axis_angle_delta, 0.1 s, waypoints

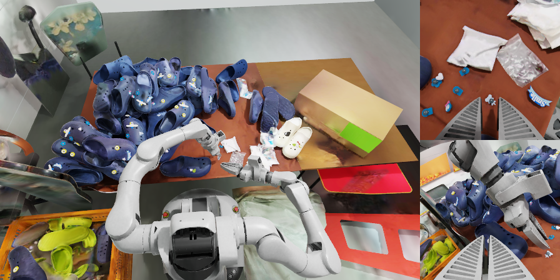R 391 -144 228, 48 82 -32, 72 -57 -39, 7. L 555 -136 66, 17 -28 -95, -86 -52 0, 27. Camera -146 -40 1298, 55 -4 -84, -7 -100 -1

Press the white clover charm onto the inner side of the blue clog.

right position: -1.1 -0.1 -0.3; rotation: 0.78 -0.32 -0.54 3.4; gripper: 0.7
left position: 0.0 -0.6 -1.3; rotation: -0.59 0.65 -0.47 0.4; gripper: 2.8
